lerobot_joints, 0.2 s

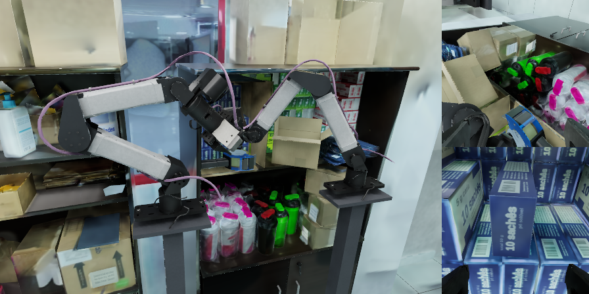R joints 62 121 65 40 62 12, 357 56 156, 99 -1 -13, 0 -100 5, 64. L joints -85 31 40 -53 -4 88, 32 111 209, 15 -71 -69, -10 69 -72, 61. Camera -695 352 460, 91 -25 -33, -26 -97 1
{"right_j1.pos": 62.5, "right_j2.pos": 121.1, "right_j3.pos": 64.8, "right_j4.pos": 39.9, "right_j5.pos": 62.0, "right_j6.pos": 11.9, "right_grip.pos": 71, "left_j1.pos": -84.5, "left_j2.pos": 31.0, "left_j3.pos": 39.9, "left_j4.pos": -52.8, "left_j5.pos": -4.4, "left_j6.pos": 88.2, "left_grip.pos": 68}

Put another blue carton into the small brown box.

{"right_j1.pos": 59.6, "right_j2.pos": 127.1, "right_j3.pos": 68.2, "right_j4.pos": 55.5, "right_j5.pos": 60.8, "right_j6.pos": 1.4, "right_grip.pos": 57, "left_j1.pos": -84.5, "left_j2.pos": 31.0, "left_j3.pos": 39.9, "left_j4.pos": -52.8, "left_j5.pos": -4.4, "left_j6.pos": 88.2, "left_grip.pos": 67}
